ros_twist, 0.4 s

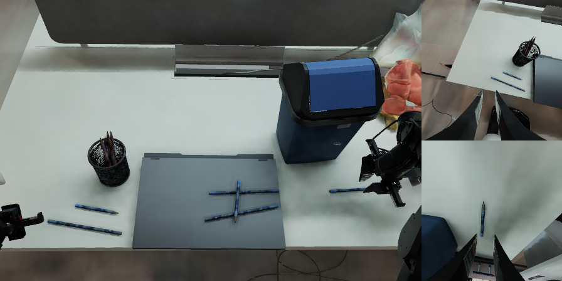R 443 -390 58, 4 19 -98, -97 -21 -8, 27. L 253 373 203, 66 16 -73, 26 -97 2, 24. Camera -4 -2 856, 57 0 -82, 5 -100 3

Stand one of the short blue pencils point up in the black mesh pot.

right_twist: {linear: {x: 0.051, y: -0.042, z: -0.076}, angular: {x: 0.05, y: 0.10, z: -0.13}}
right_gripper: {position: 0.028}
left_twist: {linear: {x: 0.000, y: 0.000, z: 0.000}, angular: {x: 0.00, y: 0.00, z: 0.00}}
left_gripper: {position: 0.024}
